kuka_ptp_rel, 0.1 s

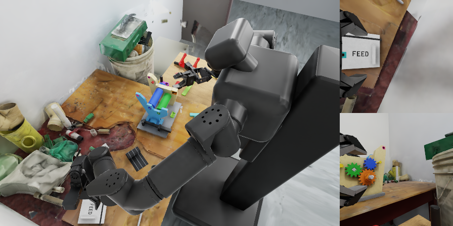R joints 12 -43 7 -79 -104 46 45, 359 -254 111, 64 77 8, 2 8 -100, 70. L joints -66 58 -98 -84 162 -65 74, 397 531 84, -17 48 -86, 89 44 7, 85. Camera -1 540 1028, 25 -52 -82, -90 -44 0

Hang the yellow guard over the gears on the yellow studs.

R: PTP_REL {A1 4.01, A2 0.53, A3 -2.82, A4 -3.58, A5 -5.34, A6 -1.13, A7 -5.87}
R: GRIP(70.1)
L: GRIP(84.4)
